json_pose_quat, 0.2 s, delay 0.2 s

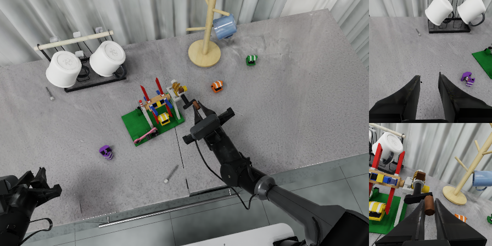R 447 -100 136, 96 24 -16, 28 -90 32, 13. L 326 339 178, 82 0 -57, 1 -100 1, 25. Camera 141 -2 759, 39 -7 -92, -20 -98 -1
{"right": {"position": [0.447, -0.100, 0.136], "rotation": [0.030, 0.731, 0.217, 0.646], "gripper": 0.013}, "left": {"position": [0.326, 0.339, 0.178], "rotation": [0.001, 0.886, 0.004, 0.464], "gripper": 0.025}}

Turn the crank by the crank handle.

{"right": {"position": [0.448, -0.101, 0.119], "rotation": [0.035, 0.733, 0.217, 0.644], "gripper": 0.000}, "left": {"position": [0.327, 0.339, 0.178]}}
